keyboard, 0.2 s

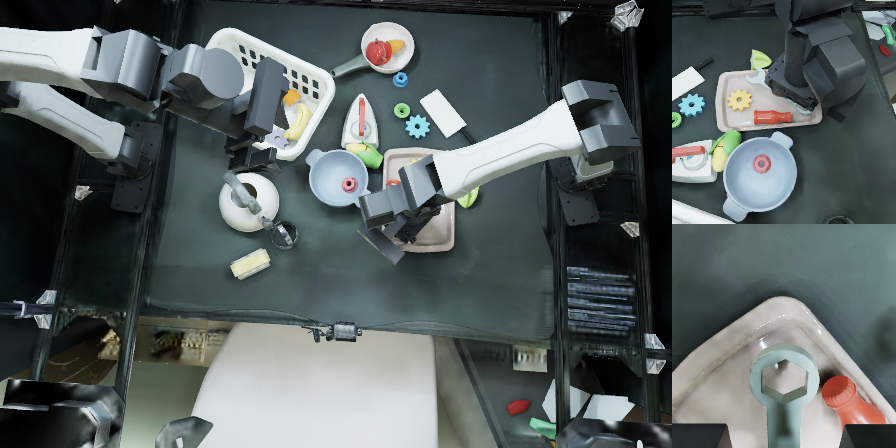R 168 897 226, 5 100 0, -73 4 68, 17. L -96 680 265, 73 67 -11, -14 -1 -99, 73. Camera 937, -1 98 20, 100 1 0

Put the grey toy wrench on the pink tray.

R> d1 f5 s1 x17
